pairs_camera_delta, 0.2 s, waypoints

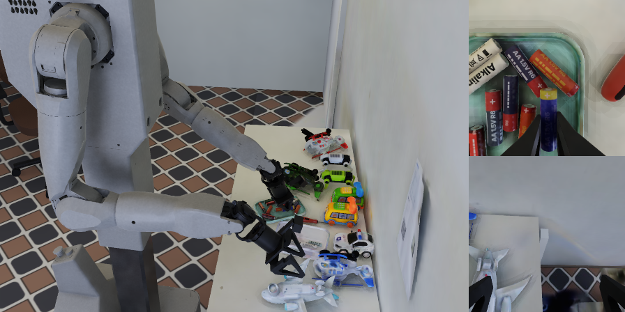R 175 286 1392, 78 60 18, -14 44 -89, 89. L 198 195 1973, 34 70 63, 34 54 -77, 13. Base. Camera 1303, 0 -83 -56

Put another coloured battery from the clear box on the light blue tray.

R: position x=+0 y=+1 z=+1 rotation rx=+0.1 ry=-0.2 rz=+0.2 grip=-1 | L: position x=-2 y=+4 z=+2 grip=+9 | base forward=+0 left=+0 turn_left=+0.0
